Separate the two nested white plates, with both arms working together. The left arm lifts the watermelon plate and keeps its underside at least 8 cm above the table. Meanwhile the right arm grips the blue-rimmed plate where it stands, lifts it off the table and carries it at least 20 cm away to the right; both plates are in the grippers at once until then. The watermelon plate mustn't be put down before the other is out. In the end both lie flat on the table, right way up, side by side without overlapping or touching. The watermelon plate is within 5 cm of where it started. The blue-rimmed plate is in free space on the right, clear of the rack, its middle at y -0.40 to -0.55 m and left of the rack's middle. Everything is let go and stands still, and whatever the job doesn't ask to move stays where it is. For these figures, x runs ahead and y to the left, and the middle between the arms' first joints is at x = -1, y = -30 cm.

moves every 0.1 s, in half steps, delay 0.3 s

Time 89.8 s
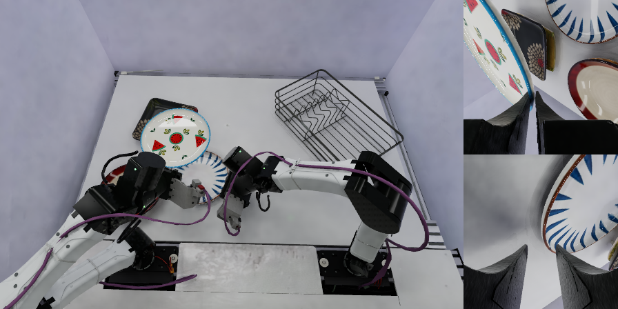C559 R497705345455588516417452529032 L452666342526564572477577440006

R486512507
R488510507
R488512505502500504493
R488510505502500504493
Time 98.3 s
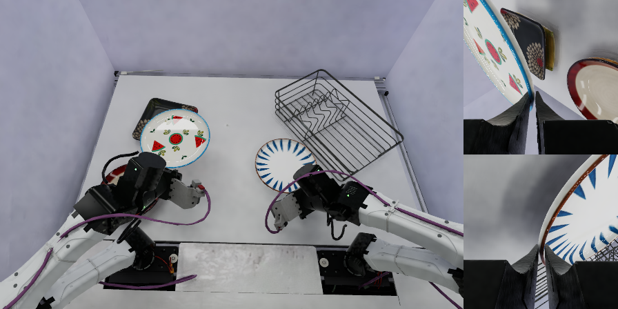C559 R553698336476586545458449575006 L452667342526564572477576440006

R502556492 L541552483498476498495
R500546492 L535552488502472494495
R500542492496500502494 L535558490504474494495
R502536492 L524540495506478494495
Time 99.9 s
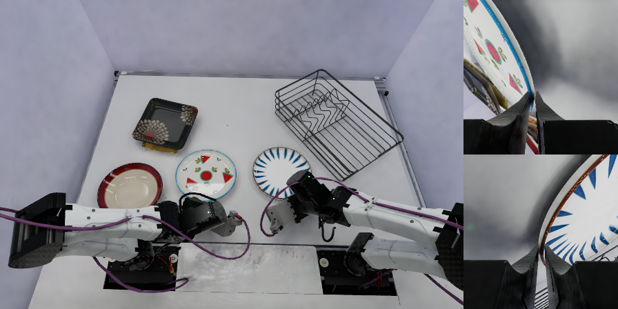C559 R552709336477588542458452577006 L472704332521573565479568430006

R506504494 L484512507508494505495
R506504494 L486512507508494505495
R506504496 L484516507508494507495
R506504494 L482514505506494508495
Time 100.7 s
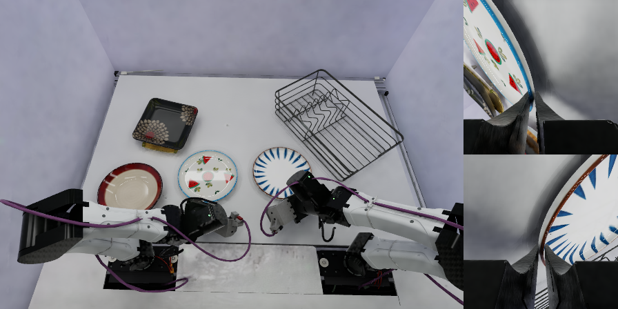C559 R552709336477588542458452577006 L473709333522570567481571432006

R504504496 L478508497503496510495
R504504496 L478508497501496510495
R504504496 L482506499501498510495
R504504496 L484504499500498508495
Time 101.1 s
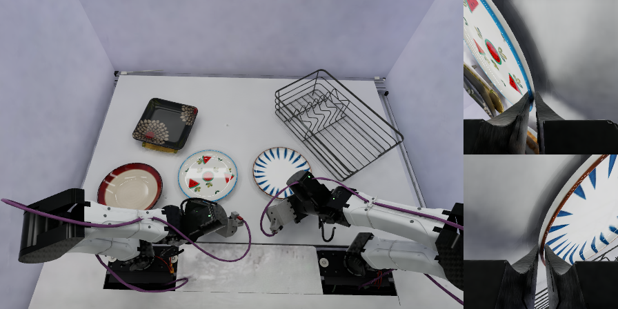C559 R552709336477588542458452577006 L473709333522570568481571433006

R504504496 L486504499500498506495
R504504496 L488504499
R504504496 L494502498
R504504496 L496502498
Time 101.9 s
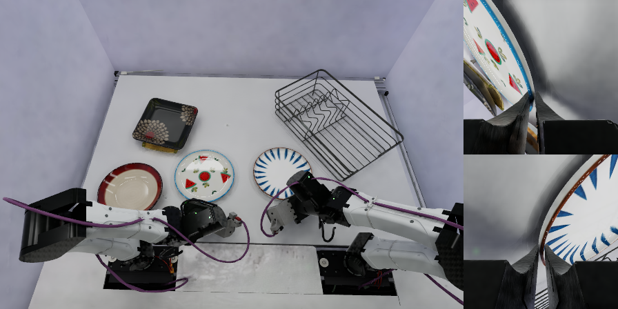C559 R553710336478588542458453577006 L471710333519570569480572433006

hold
R500500500500500500523 L500502498498502502517
R500500500500500500523 L500502498498502502517
R500500500500500500520 L500502498498502500515
L504504496
L504504496
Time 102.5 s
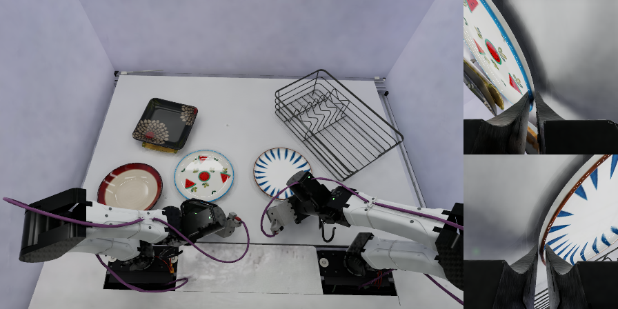C559 R553710336478588541457453577017 L470710334518569570480572434013

L504504496
L504504496
R500490498502500502500 L501498490496506500500
R502480494504498504500 L499492484496510500500
R505468490506498508506 L497484478498514500507
R505458488509498509506 L494480474498516500507
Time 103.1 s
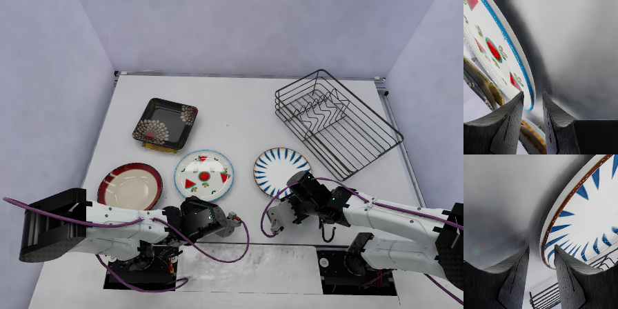C559 R553710335478589541457453578028 L470710334518569570480572434021

R507446486506498506516 L490466475498512504522
R509440481502498502512 L484456473497506508518
R509422485498500498540 L485430479497502508540
R502394494500500500540 L491402487498498504540
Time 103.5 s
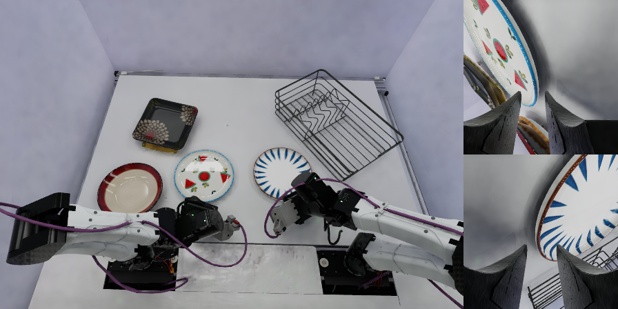C559 R554705335475586544459449575035 L471706331524568569479573435030

R496410502502502502538 L490422495500494502540
R500444500502502502515 L486456497500494504519
R506478496500500498507 L480492499500494508507
R504486498 L484498501500494506500
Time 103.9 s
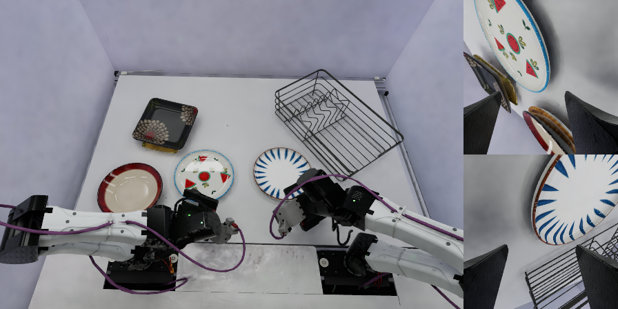C559 R555696333474586544458449575081 L471696328527570567475572435079

R496480502 L494496502
R494478506 L498494502
R493478508504500504500 L500492502
R493478508506502506500 L502492502
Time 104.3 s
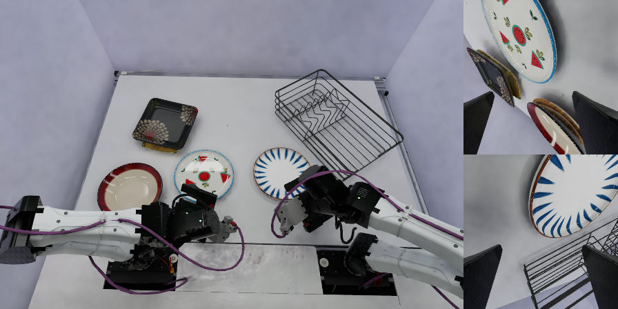C559 R556694331476587542457451576091 L469693327524571566474571434091

R495486508 L504492502
R498494504 L506494502
L504496502
L504498500
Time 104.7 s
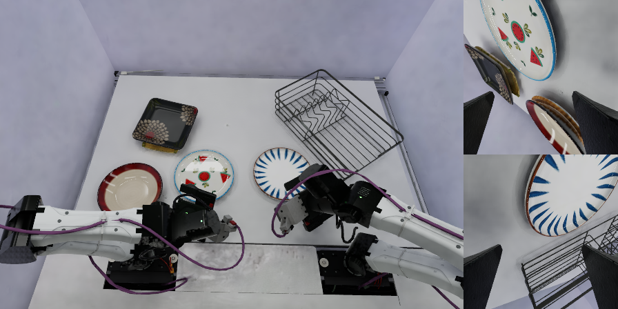C559 R555691332475586543458450575091 L469693327523571567475571434091

hold
hold
hold
hold
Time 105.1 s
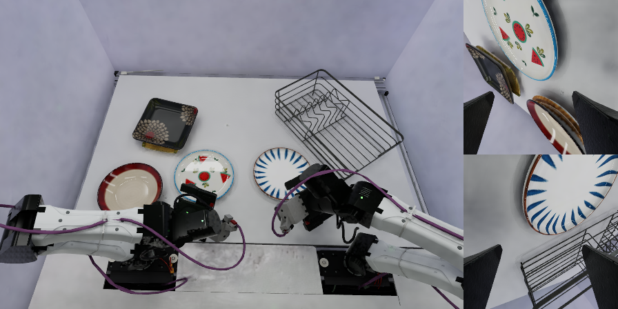C559 R555691332475586544458449575091 L469692327522570567475571434091

hold
hold
hold
hold
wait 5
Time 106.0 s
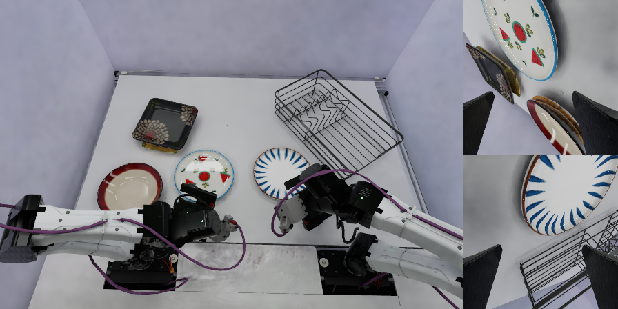C559 R555691332474586545459448575091 L469692327522570567475571434091

hold
hold
hold
hold
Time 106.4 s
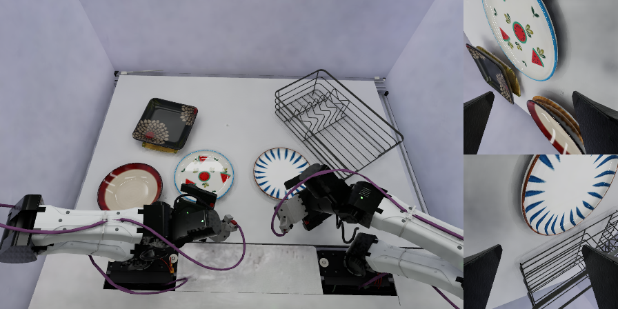C559 R555691332474586545459448575091 L469692327523570567475571434091

done
